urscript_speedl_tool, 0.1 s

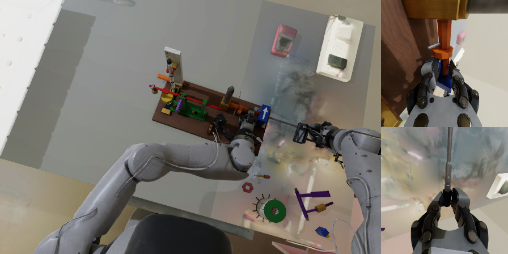R 463 950 188, -12 92 36, 26 -32 91, 21. L 229 956 266, 29 48 83, 16 -88 46, 19. Camera 1031, 0 98 21, 100 0 0

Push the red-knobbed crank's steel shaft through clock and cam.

speedl(in_tool([0.023, 0.002, -0.002, 0.00, 0.00, 0.00]), a=5) # right
rq_move(255) # right
speedl(in_tool([0.000, 0.000, 0.000, 0.00, 0.00, 0.00]), a=5) # left
rq_move(255) # left
